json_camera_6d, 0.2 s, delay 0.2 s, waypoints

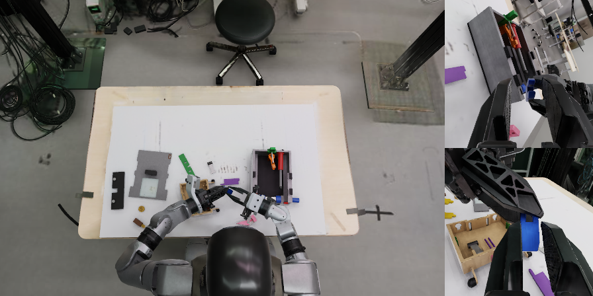R 24 140 990, -89 -40 23, 43 -89 13, 15. L 3 127 989, 83 -40 39, 45 8 -89, 25. Camera 1115, 1 -31 -95
{"right": {"position": [0.024, 0.140, 0.990], "rotation": [-0.158, -0.213, -0.964, 0.433, -0.893, 0.127], "gripper": 0.015}, "left": {"position": [0.003, 0.127, 0.989], "rotation": [-0.323, -0.915, -0.240, 0.449, 0.075, -0.890], "gripper": 0.025}}

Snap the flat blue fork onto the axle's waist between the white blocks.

{"right": {"position": [0.024, 0.140, 0.990], "rotation": [-0.157, -0.214, -0.964, 0.434, -0.892, 0.127], "gripper": 0.000}, "left": {"position": [0.003, 0.126, 0.988], "rotation": [-0.329, -0.914, -0.238, 0.442, 0.073, -0.894], "gripper": 0.000}}
